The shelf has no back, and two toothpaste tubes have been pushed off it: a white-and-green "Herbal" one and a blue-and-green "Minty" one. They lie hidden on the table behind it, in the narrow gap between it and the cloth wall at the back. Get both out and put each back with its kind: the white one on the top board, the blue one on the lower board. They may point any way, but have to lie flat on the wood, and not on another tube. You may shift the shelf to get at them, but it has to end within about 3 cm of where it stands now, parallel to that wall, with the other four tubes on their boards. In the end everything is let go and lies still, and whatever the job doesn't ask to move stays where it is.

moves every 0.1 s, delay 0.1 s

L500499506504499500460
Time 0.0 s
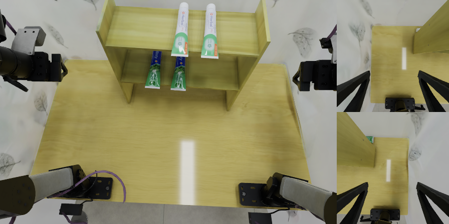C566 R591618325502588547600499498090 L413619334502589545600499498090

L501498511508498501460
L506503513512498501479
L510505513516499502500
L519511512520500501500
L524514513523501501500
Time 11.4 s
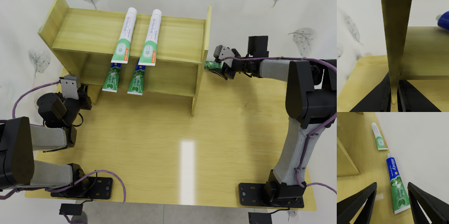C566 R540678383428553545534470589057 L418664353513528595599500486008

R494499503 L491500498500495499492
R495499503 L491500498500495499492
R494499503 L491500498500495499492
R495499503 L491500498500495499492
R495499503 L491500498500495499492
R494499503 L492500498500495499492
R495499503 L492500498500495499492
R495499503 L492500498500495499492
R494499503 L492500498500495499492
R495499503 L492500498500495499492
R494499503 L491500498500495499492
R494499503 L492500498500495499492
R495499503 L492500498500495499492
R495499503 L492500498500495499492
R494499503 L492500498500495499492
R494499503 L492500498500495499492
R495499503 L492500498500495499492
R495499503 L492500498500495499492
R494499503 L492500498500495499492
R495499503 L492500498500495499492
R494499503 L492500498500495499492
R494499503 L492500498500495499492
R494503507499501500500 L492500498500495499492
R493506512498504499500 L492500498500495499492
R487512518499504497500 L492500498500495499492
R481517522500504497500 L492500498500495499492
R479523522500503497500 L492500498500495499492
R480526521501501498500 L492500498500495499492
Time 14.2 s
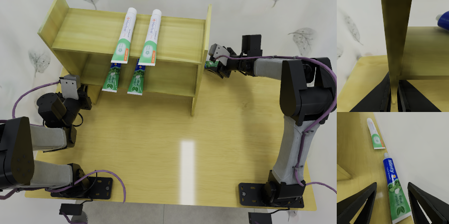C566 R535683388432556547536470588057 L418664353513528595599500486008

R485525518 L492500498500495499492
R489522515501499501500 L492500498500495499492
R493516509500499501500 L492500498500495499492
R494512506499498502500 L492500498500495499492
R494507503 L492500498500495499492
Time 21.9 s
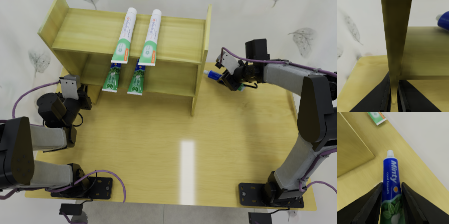C566 R551675361463583542570495571034 L418664353513528595599500486008

R521434439497538493504 L492500498500495499492
R504440436499534493500 L492500498500495499492
R496444434501532493500 L492500498500495499492
R491447437504530495490 L492500498500495499492
R489449438506528496490 L492500498500495499492
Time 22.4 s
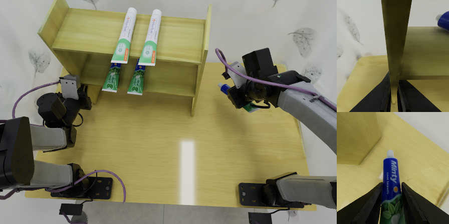C566 R550659331491591540588488546034 L418664353513528595599500486008

R489452446508526498504 L492500498500495499492
R487452452510525500500 L492500498500495499492
R483450465514524504490 L492500498500495499492
R479448472517523507490 L492500498500495499492
R472451480519522508504 L492500498500495499492
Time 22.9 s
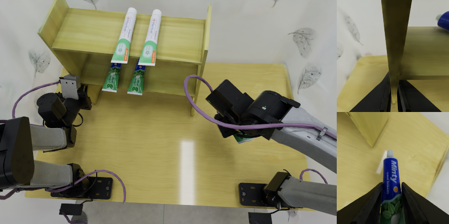C566 R540649307508591541592477532034 L418664353513528595599500486008

R466454486519522509500 L492500498500495499492
R451458498523521509490 L492500498500495499492
R440459507526521509490 L492500498500495499492
R436462526530522509504 L492500498500495499492
R438465541533524509500 L492500498500495499492
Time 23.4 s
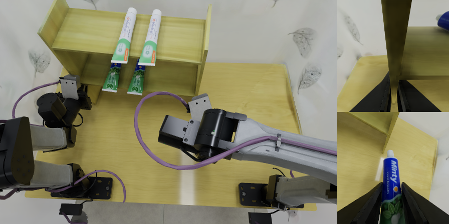C566 R517642301519581555594469514034 L418664353513528595599500486008

R454470558535525508490 L492500498500495499492
R467473568537525506490 L492500498500495499492
R481476569537521506504 L492500498500495499492
R488477568537517506500 L492500498500495499492
R497476553532510505490 L492500498500495499492
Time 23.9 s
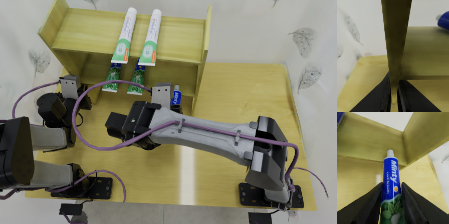C566 R500647322538558572592465479034 L418664353513528595599500486008

R499474542528506504490 L492500498500495499492
R501474527520503504504 L492500498500495499492
R502477519513502504500 L492500498500495499492
R501477514510501505490 L492500498500495499492
R501476512509501506490 L492500498500495499492
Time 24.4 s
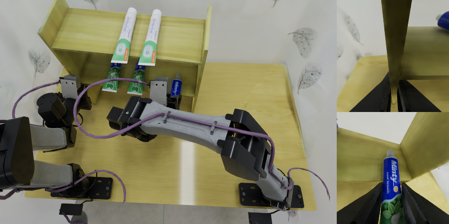C566 R501648329544547577589464472034 L418664353513528595599500486008

R501476511510501506504 L492500498500495499492
R501476511509501506500 L492500498500495499492
R500476511509501507490 L492500498500495499492
R501476511509501507490 L492500498500495499492
R501476511509501507504 L492500498500495499492
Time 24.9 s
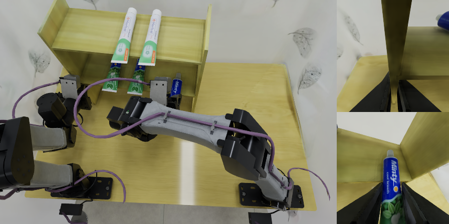C566 R501648330544546577589464472034 L418664353513528595599500486008

R501476511509501506500 L492500498500495499492
R501476511509501506490 L492500498500495499492
R501476511509501507490 L492500498500495499492
R501476511509501507504 L492500498500495499492
R501476511509501506500 L492500498500495499492
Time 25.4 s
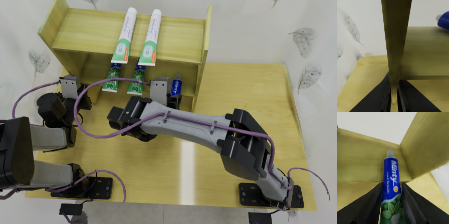C566 R501648330544546577589464472034 L418664353513528595599500486008

R501475511509501506490 L492500498500495499492
R501475511509501506490 L492500498500495499492
R501475511509501506504 L492500498500495499492
R501475511509501507500 L492500498500495499492
R501475511509501507490 L492500498500495499492
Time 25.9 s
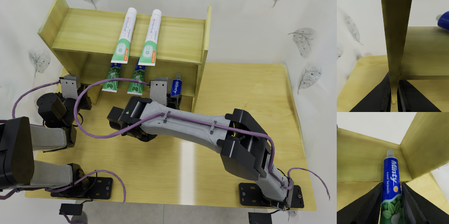C566 R501648330544546578589464471034 L418664353513528595599500486008

R500477509508501507490 L492500498500495499492
R500477507507500506504 L492500498500495499492
R499478507507500506500 L492500498500495499492
R499478507507500506490 L492500498500495499492
R500478507507500506490 L492500498500495499492
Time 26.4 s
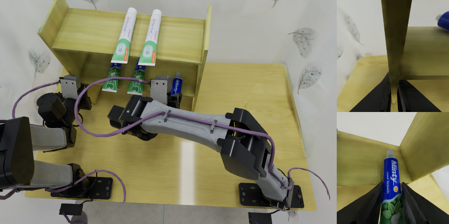C566 R501648331544545578589464471034 L418664353513528595599500486008

R500478506507500506504 L492500498500495499492
R500478506506500506500 L492500498500495499492
R500478506506501506490 L492500498500495499492
R498478512506499506490 L492500498500495499492
R495478518506497506504 L492500498500495499492
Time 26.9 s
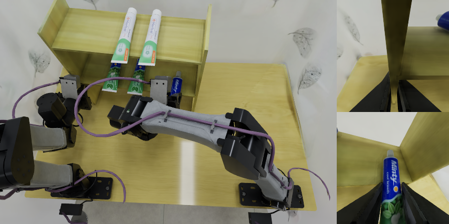C566 R501648331544544578589465471034 L418664353513528595599500486008

R497477530505497507500 L492500498500495499492
R501476539505497507490 L492500498500495499492
R506478545506499508490 L492501498500495499492
R510481548505500508504 L492500498500495499492
R508487539505500508500 L492500498500495499492
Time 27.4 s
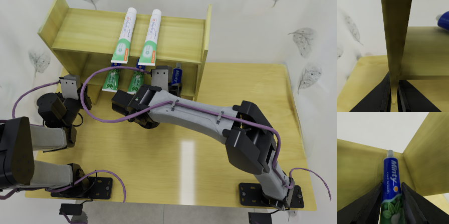C566 R503647343542543580589464472034 L418664353513528595599500486008

R506492532505501508490 L492500498500495499492
R505496520504502508490 L492500498500495499492
R505498513503502508504 L492500498500495499492
R503497508502502508500 L492500498500495499492
R503498506502502508500 L492500498500495499492
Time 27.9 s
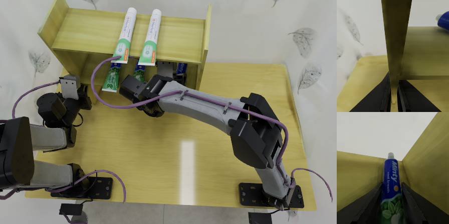C566 R506647349543541580589464471033 L418664353513528595599500486008

R502498506501502507500 L492500498500495499492
R502497506501502507500 L492500498500495499492
R502497506501502507500 L492500498500495499492
R502497506501502508500 L492500498500495499492
R501497506501502508500 L492500498500495499492
R501497506501501508500 L492500498500495499492
R501497506501501508500 L492500498500495499492
R501497505501501507500 L492500498500495499492
R501497505500502508500 L492500498500495499492
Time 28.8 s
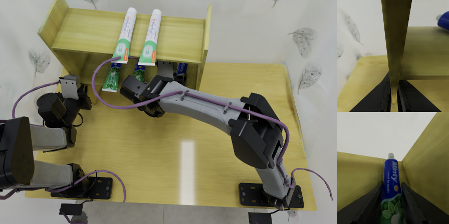C566 R506647349543540581588464470033 L418664353513528595599500486008

R501497505500502508500 L492500498500495499492
R501497505500502508500 L492500498500495499492
R501497506500502508523 L501500498500500499540
R501497506500502508523 L509500498500504499540
R502498504500502508515 L510500498500504500536
R502501502499502508500 L512499499500505500509
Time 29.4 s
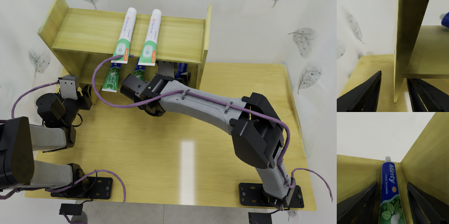C566 R506646350544539581588464469055 L417664353512529595599499488051

R503500496500503507500 L511497495501505500500
R505500491500504507500 L509495491501505500500
R501497478500503506500 L509493484501506501500
R498495467501502506500 L507495477498506501500
R485494455504497510500 L507498474495508502500
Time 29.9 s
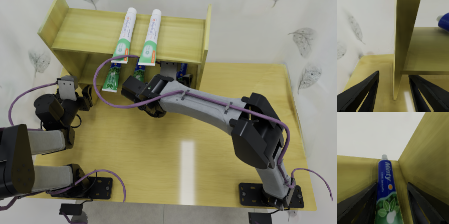C566 R507647346546540580588467466055 L416662350512528595599500488055

R475493449507493515500 L508502473492509502500
R477495452507488516500 L509507474488511502500
R480496458506484516500 L511511475486512502500
R489500471506485517500 L511509479485513503500
R491498482507487519500 L511505482486514503500
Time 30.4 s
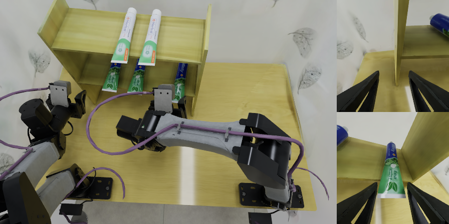C566 R502651326530536588594470480055 L414659341515537592599503483055

R494496492508491522500 L511503485487513503500
R496495496509493523500 L512503485488513503500
R499498500510495523500 L513503487490512502500
R502499503510496522500 L511501489492511502500
R503499507510497522500 L511500492494510502500
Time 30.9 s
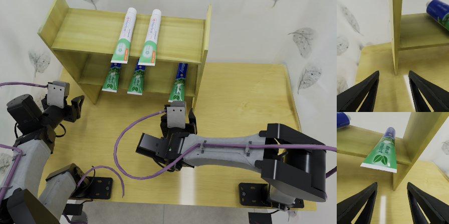C566 R509661321518534592597480488055 L413660337520550584597504475055

R503498511510499522500 L510498494497509501500
R502496515510499521500 L510497497499508500500
R502496519509499520500 L510496499501506500500
R501493522508499518500 L510494501502506500500
R497491524507498517500 L509493502502505500500
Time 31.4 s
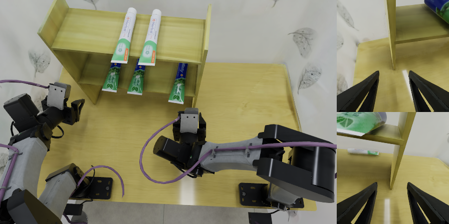C566 R517670324515530594598487488055 L414661335522555581596503472055

R493490528506497515500 L509493502503505500500
R492492530504497512500 L509492502503505500500
R492491530503497510500 L509492503503505500500
R492489530503497509500 L509492503503505500500
R494488524503498509500 L509492503503505500500
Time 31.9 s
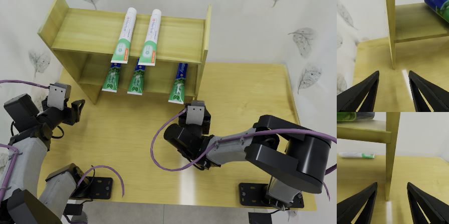C566 R520672333516529594599490486055 L414661335522555580596503472055

R497489518503500508500 L508492503503505500500
R494487512504499509500 L509492503503505500500
R491486509504499509500 L507492503503505500500
R490486508504498509500 L507493502503504500500
R490486507504498509500 L507493502503504500500
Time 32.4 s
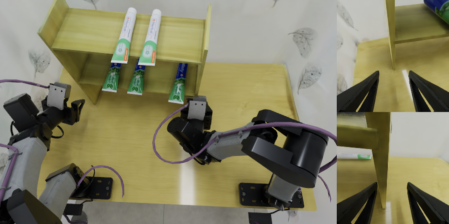C566 R522673336518530594598489485055 L414661335522555581596503471055

R490486507504498509500 L507494502503504500500
R490487507504498509500 L507494502503504500500
R491487507503498509500 L507494502503504500500
R491487507503499509500 L507494502503504500500
R491487507503499509500 L507494502503504500500
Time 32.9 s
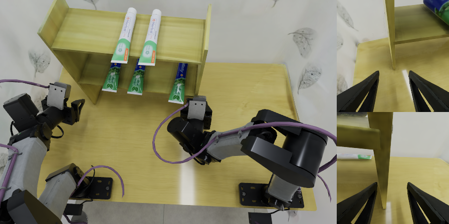C566 R522673336518529594598489485055 L414660335522555581596503471055

R491486507503499509500 L507494502503504500500
R491486507503498509500 L506495502502504500500
R491486507503498509500 L504496502502503500500
R491486507504499509500 L502497502
R490486507504499510500 L501497502
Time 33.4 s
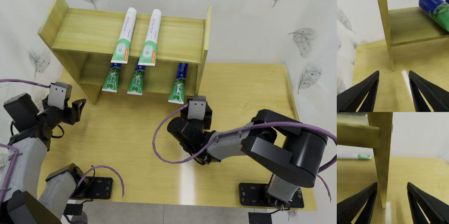C566 R522673336518529594598489485055 L415660335525554581595503468055

R490486507504499510500 L501498502
R490486507504499510500 L500498502
R491486507504498509500 L500498502
R490486507504498509500 L500498502
R491486506503499509500 L500498502
R492488506503499508500 L500498502
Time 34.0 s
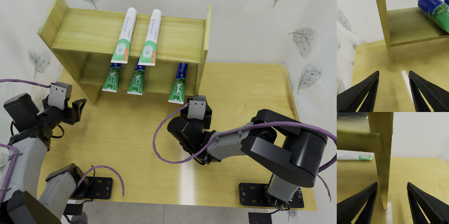C566 R522672336517529594598491485055 L415660335525553581595503468055

R492488506503499508500 L500498502
R492488506503499507500 L500498501
R492488506503499507500
R492488506503499507500
R492488506503499508500
R491486506503498509481
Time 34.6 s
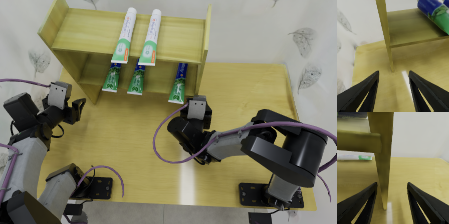C566 R522672336517529594598491485055 L415659336525553581595504468055

R490485507504497509481
R490484507504497510489
R490483507505497510500
R492485505504497508500
R493487504504497507500
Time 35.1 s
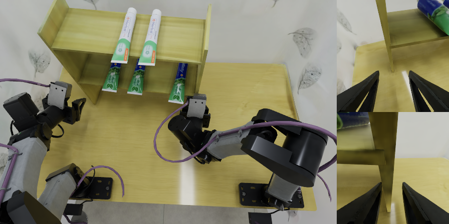C566 R520671338514528595599497486037 L415659336525553581595504468055

R495488503503498505500
R496490503502498505500
R497491502502498504500
R497491502502498504500
R497491502502499504500
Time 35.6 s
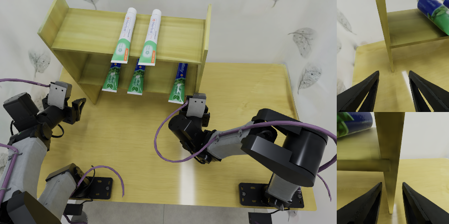C566 R519670338513527595599498487037 L415659336525553581595504468055

R497491502502499504500
R497491502502499504500
R497491502502499504500
R497491502502499504500
R497491502502499504500
R497491502502499504500
R498492502501499504500
R499493501501499503500
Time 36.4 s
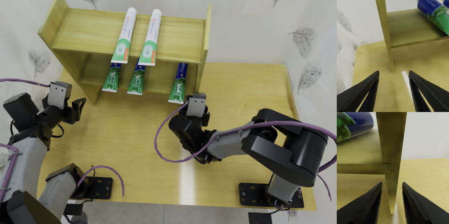C566 R519669338512527596599499487037 L415659336525553581595504468055

R499494501
R499494501
R500495501
R500495501
R500495501
R500495501
R500495501
R500495501
R500497501
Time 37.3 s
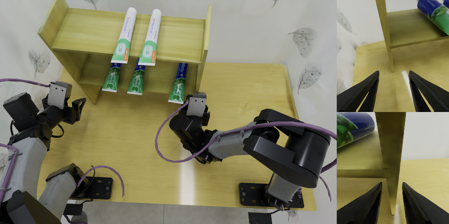C566 R518668338511526596599501488037 L415659336525553581595504468055

hold
hold
hold
R501499500500501499463
R501500500499502497463
R501499500499502497486
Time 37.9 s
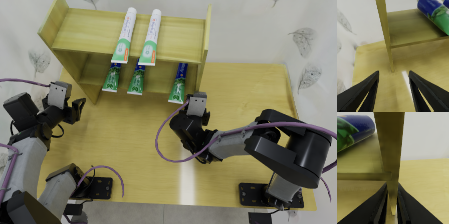C566 R519668338512526596599501487008 L415659336525553581595504468055

R499499500499501499492
R499499500499501499492
R499499500499501499492
R500499500 L505503497500505501500
L509505494499511502500
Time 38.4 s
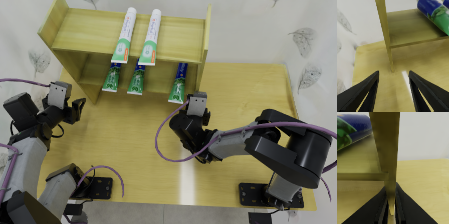C566 R519668338512526596599500487008 L416659336526553581594504467055

R509499502499500499492 L510508493499516504500
R517499503499499499492 L510510493499519506500
R531500505499497499492 L507511496500518506500
R542500505500497499492 L507511499500517506500
R548500506500497499492 L507509504500515506500
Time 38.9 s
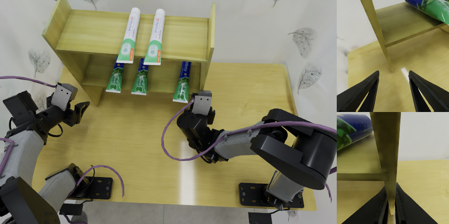C566 R526668339508527596600500491008 L419662335539556573585509448055

R549500507500497499492 L506507507501514506500
R550500507500497499492 L507506510501513506500
R550501507501498499492 L509507511501513506500
R550501506501499500492 L512507512501512505500
R550500506501499500492 L512507513502512505500
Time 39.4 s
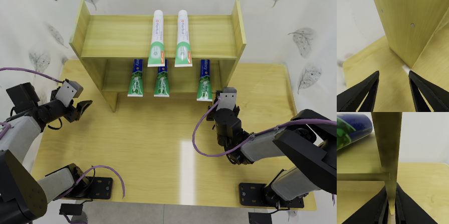C566 R544668342501527596600500499008 L421664339546558567574516435055

R551500505500499500492 L513506516502511505500
R551500505500499500492 L513506519502511505500
R550501504 L515506522502510504500
R549501504500500500492 L516507523501510504500
R550501503500500500492 L518509526501510504500
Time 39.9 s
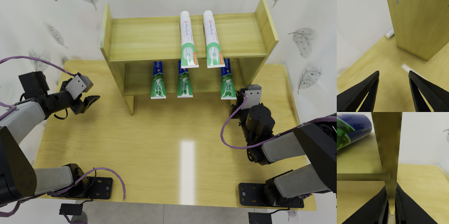C566 R563668344496527596600500505008 L429665347555559559562520424055

R550501503500500501492 L520509528501510505500
R550501501 L524511532501510505500
R549501501500501501492 L528512534500511505500
R547501500 L535515541499512505500
R546501500 L540518545499513505500
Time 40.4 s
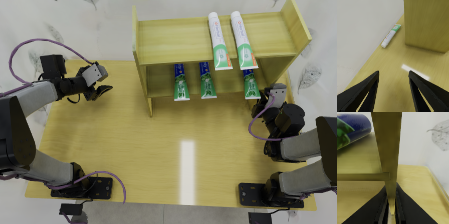C566 R582668344493527596600500507008 L441668361562561549546523414055

R534501502 L543520546499512504500
R525501504 L543521544498510504500
R515501505499503501492 L537520539498507503500
R510500505499503501492 L533519535499504502500
R509500505499503501492 L526520526498502502500
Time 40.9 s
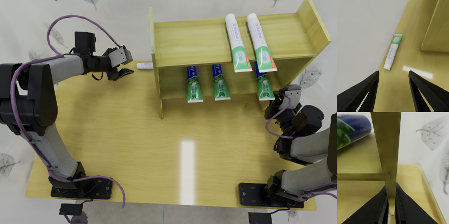C566 R589668343492527596600500508008 L460671381569561540529528408055

R509501505499503502492 L521520520498500501500
R508501505499503502492 L515519511497500501500
R508500505499503502492 L510518504497500501500
R508500505499504502492 L504515501497499501500
R508501505499504502492 L500513500497498501500
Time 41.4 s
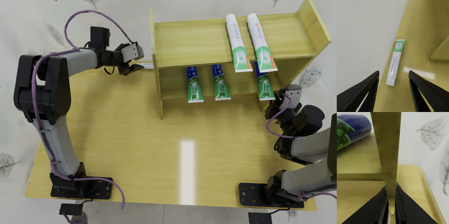C566 R589668343492527596600500508008 L468674385570561537525528407055

R508501505499504502492 L498512500497498501500
R508501505499504502492 L498512501497498501500
R508500505499504502492 L498512500497498501500
R508501505499504502492 L498512500497498501500
R508500505500504502492 L497512500497498501500
R508500504500504502492 L498512500497498501500
R507500504500504502492 L498512500497498501500
R507501504499504502492 L498512500497498501500
R508501504499504502492 L498512500497498501500
R507500504500504502492 L497512500497498501500
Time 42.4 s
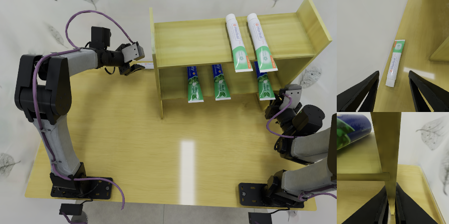C566 R589668343492527596600500508008 L468675385570561537525528407055

R507500504500504502492 L498511500497498501500
R508500504500504502492 L498507500
R508500504500504502492 L498504500
R507500504500504501492 L498504500
R507501504499504502492 L499504500
R508500504500504502492 L498504500
R508500504500504502492 L498504500
R507501504499504502492 L498504500
R507501504499504502492 L499504500
R508501504500504502492 L499504500
R507500504500504502492 L499503500
R507500504500504502492 L499503500
R508501504499504502492 L499503500
R508500504500504502492 L501505505499497501500
R507501504499504502492 L504506510499495501500
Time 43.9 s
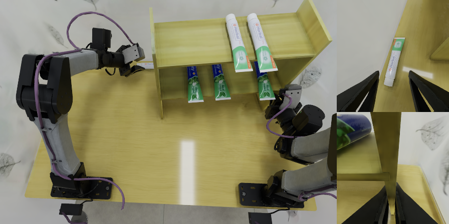C566 R589668343492527596600500508008 L468677386569562537526526407055

R507500504500504502492 L512511515500495501500
R508500504500504502492 L520514519500496501500
R507501504499504502492 L522520519
R507500504500504502492 L520524518501499500500
R507501504500504502492 L512525513
